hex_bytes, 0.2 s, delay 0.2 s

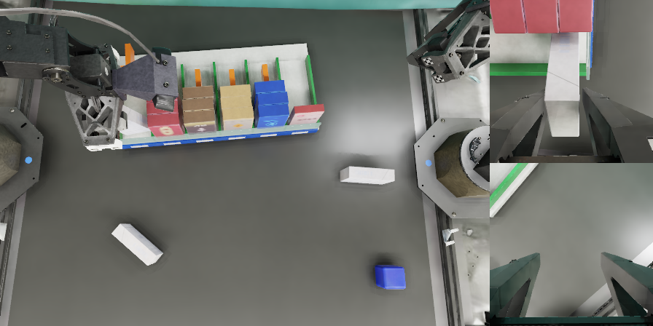R 295 461 288, -32 90 29, 67 0 74, 43. L -193 542 198, -1 100 4, 9 4 -99, 19. Camera 677, 4 98 21, 100 -4 0

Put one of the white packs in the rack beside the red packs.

8008008008008008003D97EF80683F7FB7D6800DDA
